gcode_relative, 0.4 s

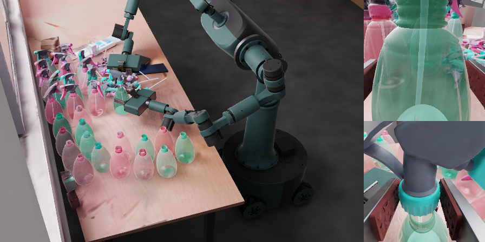R 789 -54 171, 40 87 -29, 91 -42 -1, 31. L 791 -49 89, 68 -73 -6, -73 -68 0, 70. Base. Camera 1081 1703 1402, -24 -73 -64, -95 32 0

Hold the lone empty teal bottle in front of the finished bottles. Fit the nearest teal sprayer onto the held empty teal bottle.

T1 G91 G1 X0.1 Y-0.2 Z-3.6 A0.0 B0.0 C0.0 S0.0
T2 G91 G1 X0.0 Y0.0 Z0.0 A0.0 B0.0 C0.0 S29.5
